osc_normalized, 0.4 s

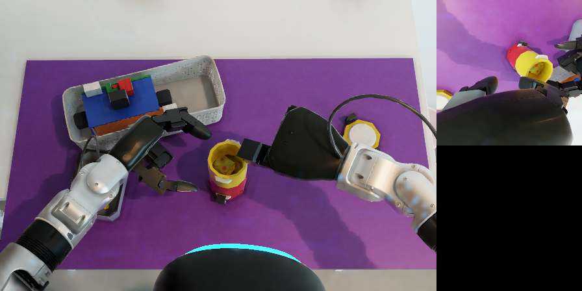R 284 -36 127, 9 31 -95, 2 95 31, 30, tips -31 65 135, -30 101 127, -56 41 57. L 290 68 99, -14 -94 -32, 99 -13 -4, 70, tips 10 43 133, 9 124 137, 44 42 57. Camera 13 6 855, 37 4 -93, 8 -100 -1

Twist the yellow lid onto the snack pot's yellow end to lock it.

[0.052, -0.234, -0.103, 0.283, 0.281, -0.657, 0.23, 0.000, 0.000, 0.000, 0.000, 0.000, 0.000, 0.000, 0.000, 0.000, 0.000, 0.000, 0.000, 0.000, 0.000, 0.000, -0.58, 0.000, 0.000, 0.000, 0.000, 0.000, 0.000, 0.000, 0.000, 0.000]
